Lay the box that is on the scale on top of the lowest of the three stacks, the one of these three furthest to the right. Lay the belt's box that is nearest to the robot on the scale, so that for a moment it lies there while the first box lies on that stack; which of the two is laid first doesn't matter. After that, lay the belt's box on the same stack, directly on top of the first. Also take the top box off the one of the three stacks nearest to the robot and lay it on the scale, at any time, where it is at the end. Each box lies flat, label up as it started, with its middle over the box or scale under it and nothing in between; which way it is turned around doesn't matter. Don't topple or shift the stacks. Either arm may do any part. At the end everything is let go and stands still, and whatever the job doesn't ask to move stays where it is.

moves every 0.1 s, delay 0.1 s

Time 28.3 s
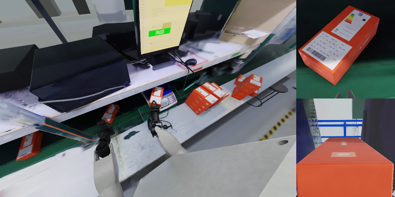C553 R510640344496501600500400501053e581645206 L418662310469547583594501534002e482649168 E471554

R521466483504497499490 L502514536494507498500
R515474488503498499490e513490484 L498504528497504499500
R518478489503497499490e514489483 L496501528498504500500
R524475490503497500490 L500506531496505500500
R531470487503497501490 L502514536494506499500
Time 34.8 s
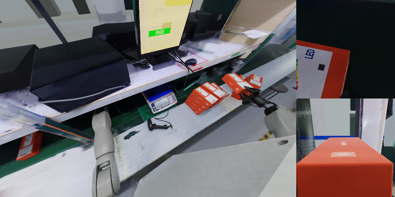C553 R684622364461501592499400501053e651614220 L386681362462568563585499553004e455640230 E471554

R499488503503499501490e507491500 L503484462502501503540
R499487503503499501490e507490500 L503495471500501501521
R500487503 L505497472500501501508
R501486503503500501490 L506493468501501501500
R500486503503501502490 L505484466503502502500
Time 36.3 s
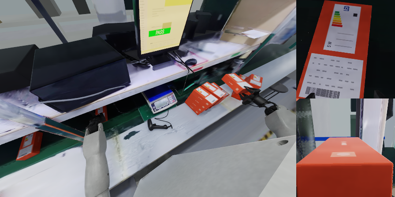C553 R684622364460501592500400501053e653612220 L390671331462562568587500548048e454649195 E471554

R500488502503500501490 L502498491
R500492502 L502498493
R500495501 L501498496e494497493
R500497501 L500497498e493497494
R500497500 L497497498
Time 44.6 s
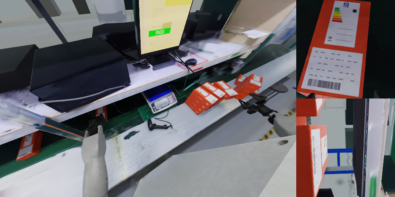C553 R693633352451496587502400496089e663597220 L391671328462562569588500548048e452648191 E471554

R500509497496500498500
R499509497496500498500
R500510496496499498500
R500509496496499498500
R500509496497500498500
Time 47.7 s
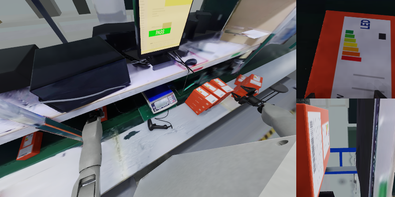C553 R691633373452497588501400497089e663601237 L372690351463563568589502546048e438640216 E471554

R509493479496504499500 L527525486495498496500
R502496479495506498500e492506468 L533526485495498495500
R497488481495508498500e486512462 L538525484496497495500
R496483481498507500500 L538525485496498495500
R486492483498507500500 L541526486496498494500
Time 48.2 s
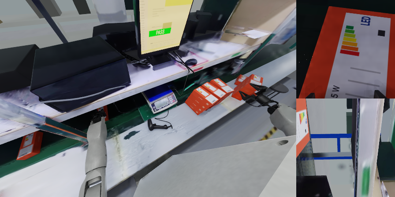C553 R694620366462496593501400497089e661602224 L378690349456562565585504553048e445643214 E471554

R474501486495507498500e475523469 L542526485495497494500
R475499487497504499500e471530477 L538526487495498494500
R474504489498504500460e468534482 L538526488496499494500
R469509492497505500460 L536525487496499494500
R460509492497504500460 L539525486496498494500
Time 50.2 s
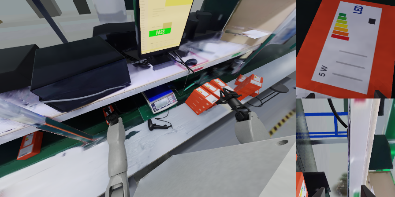C553 R639616357487497599501400497030e614635201 L405690341445562555572502570048e470649209 E471554

R461507494497504500500 L518509491496502495500e498500491
R470510496497502500500 L514509494496502496500
R475508495497502499500 L509503493497502497500
R471507494497502499500e492496487 L507495493498502497500
R463508493497502500500e492494485 L505488493499502498500
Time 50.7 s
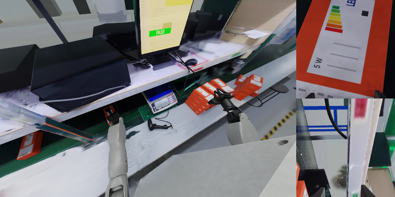C553 R625616356492497600500400497030e605637198 L410689340449566555573501568048e470649206 E471554

R471509494497500499500 L501490495e492499492
R476509493497499499500 L497489493501503499500e485499487
R472509492497499499500 L495490490501506499500
R463512491496498499500e497492485 L491487487502507499500
R473509492497499499500e504491488 L493493489501504500500
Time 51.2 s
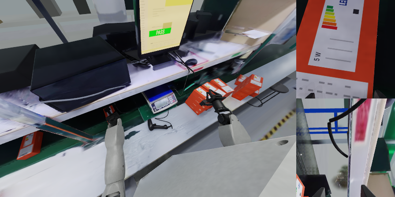C553 R609617354491497600501400497030e602636193 L412684338455567559578498563048e466650201 E471554

R477509492497498498500 L493499485501506499460
R472508491497497498500 L493501482502509498460
R461510490497495499500 L490501477503511498464
R473508492497497499500e505492491 L488503480501507500484e470493472
R476509492497497499500e509490491 L490502481501507499500e469491472
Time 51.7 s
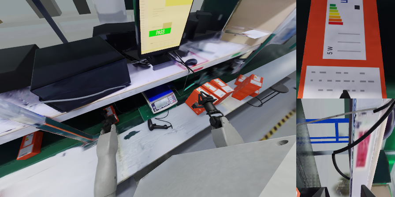C553 R594618350486497599502400497030e601634188 L409683331465566567586493551000e456649189 E471554

R471510491497496498500 L491500482503510499500
R464508490498495498500 L490498479504512498500
R473508492497497499500 L489502481501507500500
R476507492497498499500e505494495 L490504482501506499500
R470508491497497498500e508493495 L494501485503508498500
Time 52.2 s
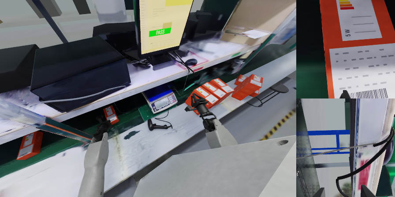C553 R581619347481497598502400498030e601632185 L405684323478564574592489537000e442645177 E471554

R461510489497494498500 L494500483503510498500
R475507493498496498500 L491502484500506500500
R475508493498497498500 L493501488500504500500
R469509492498497498500 L497500492501503499500
R461509490497495499500e506497500 L498500492502504499500
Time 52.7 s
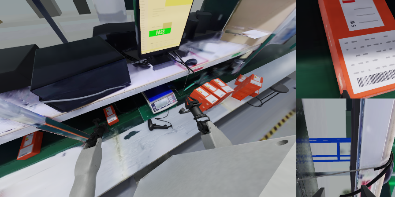C553 R567621343475498597500400498030e603630184 L403684318488561578596485526000e435641170 E471554

R475506493498497499500e510496502 L497502492
R476508493498496498500 L497501495
R471512492497495497500 L499500498
R461515490496493498500
R475512494496496498500
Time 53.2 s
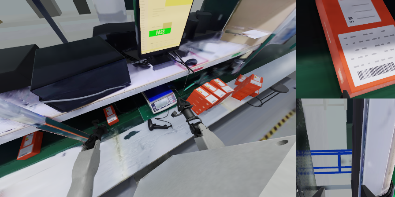C553 R551622339468498595501400499030e604630185 L403684316491560579596485523000e433639167 E471554

R476513495496496498500e507500506
R471518493495494498500e509500508
R463522491495491498500
R476517495496494497500
R476517495496494497500
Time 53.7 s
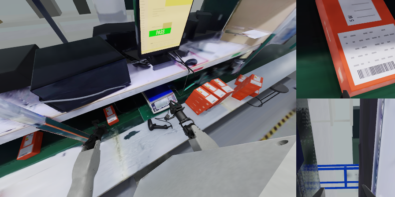C553 R538627337459502591502400503030e605632188 L403684316491560579596485523000e433639167 E471554

R470521493495492498500
R464524492494491498500
R475519494495494497500
R476517494496494497500
R470520492495492497500
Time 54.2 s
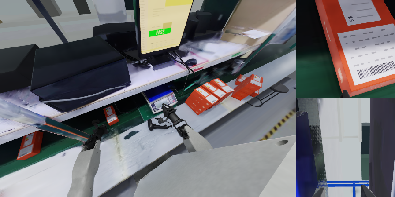C553 R525633334450506587501400508030e604634192 L403684316491560579596485523000e433639167 E471554

R464525491494491497500
R474518494496494498500
R476517495496494498500
R470521493495492497500e499505514
R465524492494491497500e497507517
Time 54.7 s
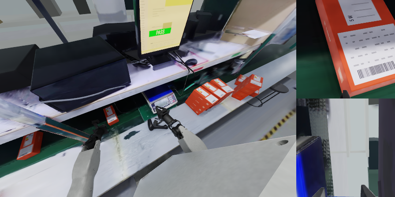C553 R513640332441511580499401513030e602637196 L403684316491560579596485523000e433639167 E471554

R474517494496494497500
R476516496496495497500
R470520496495494497500
R464524496494492496500
R473516497496494497500
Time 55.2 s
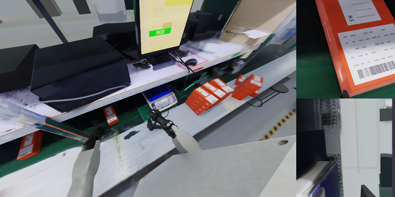C553 R499648330433517573496402519030e600641203 L403684316491560579596485523000e433639167 E471554

R475515500496496497500
R469519499494495496500
R463523499493494496500
R472513499496496497500
R474514500496496497500
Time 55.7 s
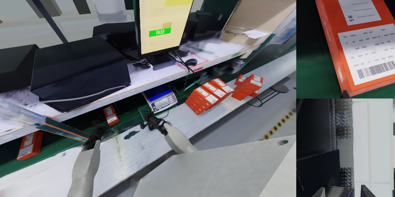C553 R485655331429524566491404525030e592645211 L403684316491560579596485523000e433639167 E471554

R470520499494495496500
R463524499493494495500
R472513499495496497500
R472512499496496498500e486504517
R469519498494494496500e486504521
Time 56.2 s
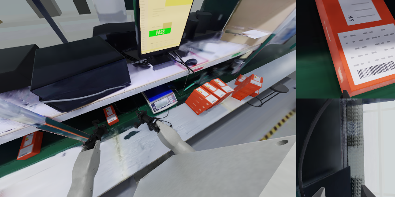C553 R472660332425529560487406531030e584648218 L403684316491560579596485523000e433639167 E471554

R464524499494493495500
R475514501496496496500
R474513500496496497500
R469519497494495496500
R463522498494494496500e480502526
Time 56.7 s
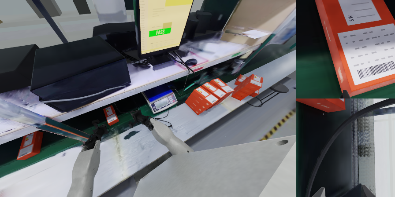C553 R460667334423536552482409537030e577650226 L403684316491560579596485523000e433639167 E471554

R472513498496495497500e488501522
R474512500496495497500
R474520501495496495500
R468524499494495495500
R472513497496495497500e485498521
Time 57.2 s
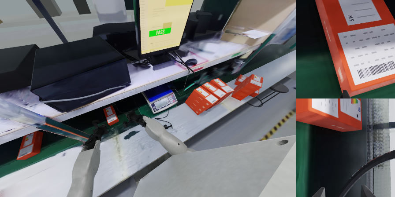C553 R446675335421543544476412542030e569651236 L403684316491560579596485523000e433639167 E471554

R475509495496495497500e490498521
R481511498497496496500
R486514502497497496500
R487513498497497496500
R487510495498497497500e495497512
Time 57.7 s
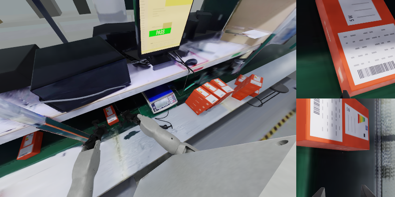C553 R435679336419545538473415545030e562651245 L403684316491560579596485523000e433639167 E471554

R489508493498497497500e499498512
R492507495499498497500
R495509498499498497500
R495511497498498497500
R493509496498498497500
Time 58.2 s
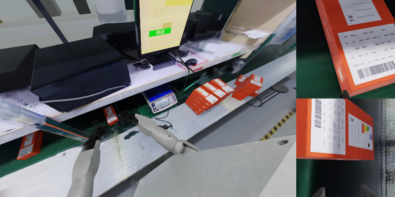C553 R431681335419547535471416546030e560650249 L403684316491560579596485523000e433639167 E471554

R494507495498498497500e500498510
R495504493499498497500e502498508
R498504495500498497500
R502505497500499497500
R502506496500499497500
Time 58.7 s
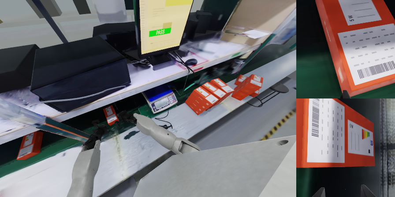C553 R428680335418547533471417547030e559650252 L403684316491560579596485523000e433639167 E471554

R502507495499499497500
R501507495499499497500
R501506495500499497500
R501506495500498497500
R501507494499498497500
R501507495499499497500
R501507494
R501506494
R501506494
R500506494
R501507494499498497500
R501506494
R501506494
R501506494
R501506494
R500504496
R500502498
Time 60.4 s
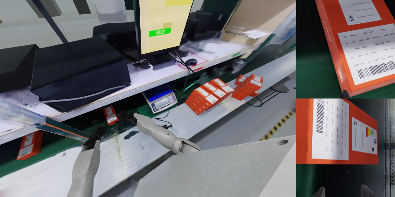C553 R429681335419549533469417547030e560650252 L403684316491560579596485523000e433639167 E471554

R500501498
hold
R500501498
hold
R497502503 L497499505500500498500
R494504507500501500500 L493500510500499497500
R487508515 L485502520500496496500
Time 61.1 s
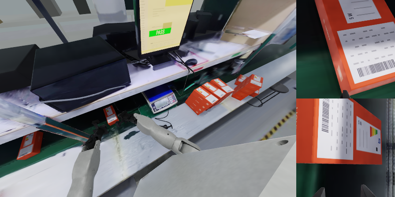C553 R429684335420550532468418548030e559650253 L403686315492561579596483523000e433640168 E471554

R480507521500502501500 L480499532500494494500
R484502516 L487496526501496496500
R484502517e488493521 L486497526501496496500
R483510519e486491525 L484503528501496495500
R486513520500501499500 L483509524500495495500
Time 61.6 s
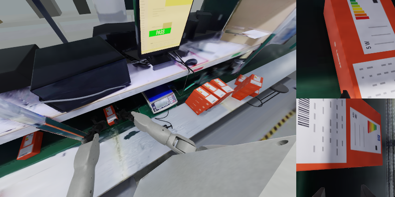C553 R422688343420549534470418549030e552648259 L395688326491562578593476529000e434642180 E471554

R487512521 L488505526501497497500
R484515517 L491508527501498497500
R482516507e482489517 L494512522500500499500
R482510501e486491514 L502511517500502501500
R485505497 L510505512501505503500
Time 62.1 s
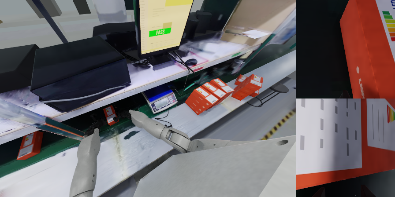C553 R416697350420550535470418549030e544644268 L390696335491563578590472533000e434642193 E471554

R485501496 L512503510501506504500
R484499492 L513501508501506505500
R482497489 L514499509501506504500
R482495487e495495505 L516497508501506502500
R482494485e497496506 L517497507500505501500
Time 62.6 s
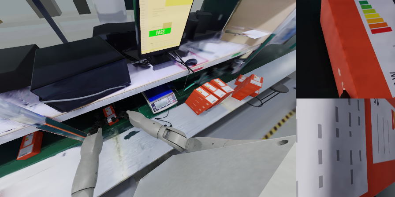C553 R412699352422550538471418549030e540642270 L392698338491561578594480527000e433641195 E471554

R485489486500497501500 L518491507501505499500
R488484487 L520485508501505498500
R488476486499497501500 L520476508502504498500
R487468486500497502500 L519468509503504498500e504501498
R489464483500497503500e512501502 L521464506504504497500
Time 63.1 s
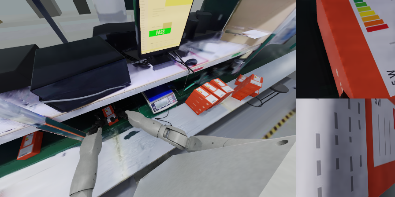C553 R412696351424552538469419550030e542642271 L392696337490564576595484526000e432641193 E471554

R492464480500497503500e515503501 L523465502503504497500
R497472476500496502500 L528471498503504497500
R497475475500497503500 L529474496504504496500
R495484473499497503500 L526482496503504496500
R493489475499496502500 L524488499502504496500
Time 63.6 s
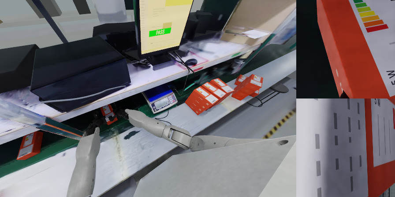C553 R414685348423551539471418549030e548644271 L395684334489562577595484526000e432641188 E471554

R492490479499496502500 L523490502502504496500
R489488484500496502500 L521488506503504496500
R487488486500497503500e499498502 L519488508504504497500
R487490486500497503500 L518490508503503496500
R487490486500496503500 L518490509503503496500
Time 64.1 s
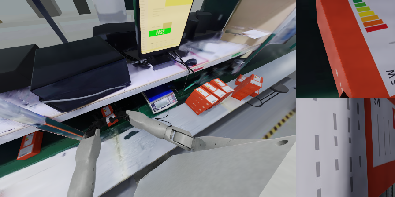C553 R416685345424552539470419550030e551645270 L396685331490563577595484526000e433642185 E471554

R487489487500496502500 L518490509503504496500
R487489487500496502500 L518489509503504497500
R487489487500496503500 L518489509503504497500
R487489487500496503500 L518489509503504497500
R487489486500496503500 L518489509503504497500
